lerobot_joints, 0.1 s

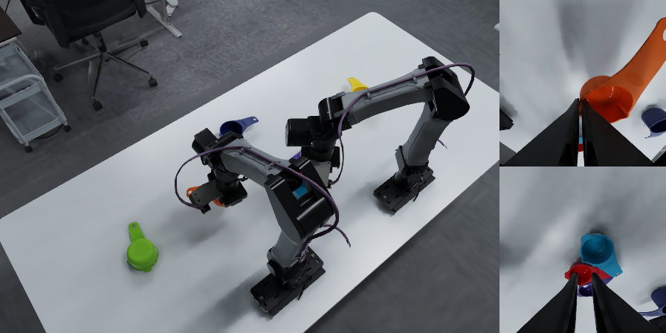R joints 53 91 63 -61 -1 -83, 162 -11 95, -1 2 -100, 70 71 1, 19. L joints 1 85 56 -60 1 -80, 245 233 92, 2 -1 -100, 99 -16 2, 3. Camera -193 520 1059, 42 -35 -84, -62 -78 1
{"right_j1.pos": 52.7, "right_j2.pos": 91.0, "right_j3.pos": 62.9, "right_j4.pos": -61.1, "right_j5.pos": -1.3, "right_j6.pos": -82.6, "right_grip.pos": 21, "left_j1.pos": 1.0, "left_j2.pos": 85.0, "left_j3.pos": 56.2, "left_j4.pos": -60.1, "left_j5.pos": 0.6, "left_j6.pos": -79.7, "left_grip.pos": 3}

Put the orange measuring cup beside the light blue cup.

{"right_j1.pos": 48.0, "right_j2.pos": 88.1, "right_j3.pos": 61.4, "right_j4.pos": -59.8, "right_j5.pos": -0.9, "right_j6.pos": -82.4, "right_grip.pos": 26, "left_j1.pos": -2.5, "left_j2.pos": 84.7, "left_j3.pos": 55.0, "left_j4.pos": -59.4, "left_j5.pos": 0.8, "left_j6.pos": -69.7, "left_grip.pos": 0}
